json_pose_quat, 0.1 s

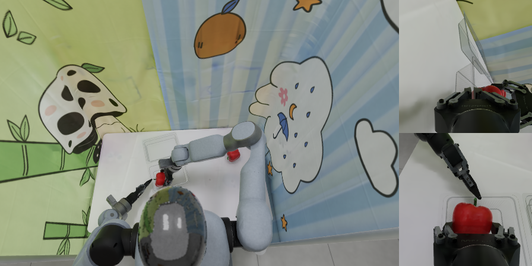R 333 142 59, -10 44 -89, 97 23 0, 71. L 334 208 57, 74 -58 -34, 11 -41 91, 7. Camera -44 -47 1294, 48 -3 -88, -5 -100 0
{"right": {"position": [0.333, 0.142, 0.059], "rotation": [0.183, -0.604, -0.763, -0.144], "gripper": 0.071}, "left": {"position": [0.334, 0.208, 0.057], "rotation": [0.478, 0.777, 0.262, 0.315], "gripper": 0.007}}

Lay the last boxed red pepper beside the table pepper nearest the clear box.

{"right": {"position": [0.336, 0.126, 0.097], "rotation": [0.184, -0.603, -0.763, -0.144], "gripper": 0.050}, "left": {"position": [0.334, 0.208, 0.056], "gripper": 0.000}}
